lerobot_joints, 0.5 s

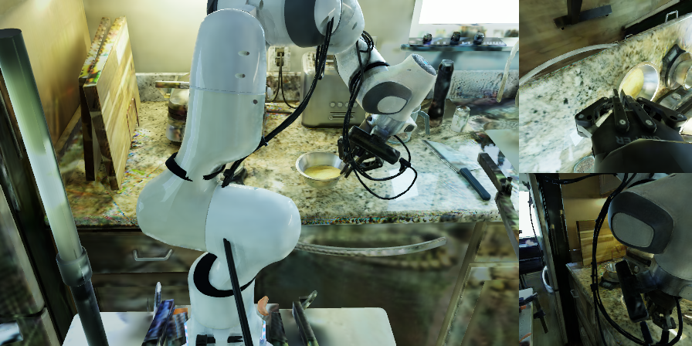R joints -17 21 -26 -119 40 124 -47, 458 -300 76, 15 37 -92, 34 85 40, 9. Camera -580 -50 804, 82 -2 -57, -3 -100 0
{"j1.pos": -16.5, "j2.pos": 21.2, "j3.pos": -26.1, "j4.pos": -118.9, "j5.pos": 39.6, "j6.pos": 123.7, "j7.pos": -47.1, "grip.pos": 11}

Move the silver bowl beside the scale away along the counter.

{"j1.pos": -20.9, "j2.pos": 29.6, "j3.pos": -25.2, "j4.pos": -109.1, "j5.pos": 40.8, "j6.pos": 119.1, "j7.pos": -50.3, "grip.pos": 0}
